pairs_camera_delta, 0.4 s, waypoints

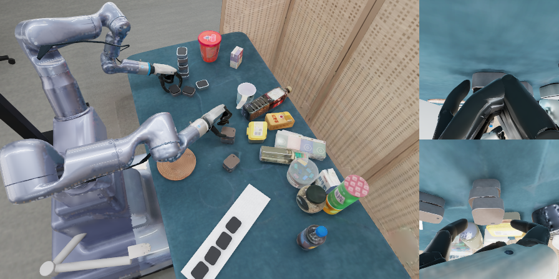R 66 -45 1007, 58 52 62, 20 -84 51, 61, tips 8 88 127, -2 137 145, -13 80 91, -31 83 85, -46 81 73. L -175 -246 1207, 39 87 32, 82 -48 31, 54, tips 14 91 123, 31 135 139, 33 73 86, 42 80 64, 58 79 56. Camera 907, 0 -53 -85

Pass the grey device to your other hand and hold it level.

R: position x=-1 y=+11 z=+15 rotation rx=-0.2 ry=-0.3 rz=+0.1 grip=+7 thumb thumb_x=+0 thumb_y=+0 thumb_z=+0 index index_x=+0 index_y=-1 index_z=+0 | L: position x=+0 y=-13 z=-35 rotation rx=-0.1 ry=+0.1 rz=+0.2 grip=+9
